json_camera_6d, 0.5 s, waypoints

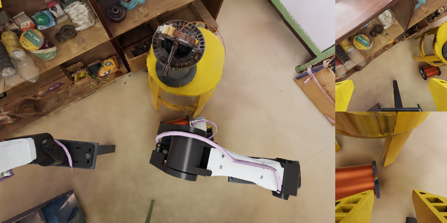R 142 80 774, 12 -46 88, 97 -13 -20, 48. L -346 -196 297, 4 -26 97, 100 7 -2, 94. Camera 1041, 0 -18 -98
{"right": {"position": [0.142, 0.080, 0.774], "rotation": [-0.207, -0.878, -0.432, 0.971, -0.132, -0.198], "gripper": 0.048}, "left": {"position": [-0.346, -0.196, 0.297], "rotation": [0.059, -0.964, -0.258, 0.997, 0.068, -0.025], "gripper": 0.094}}

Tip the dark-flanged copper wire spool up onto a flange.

{"right": {"position": [0.140, 0.102, 0.829], "rotation": [-0.236, -0.817, -0.527, 0.970, -0.162, -0.182], "gripper": 0.048}, "left": {"position": [-0.346, -0.196, 0.297], "rotation": [0.059, -0.964, -0.258, 0.997, 0.068, -0.025], "gripper": 0.094}}
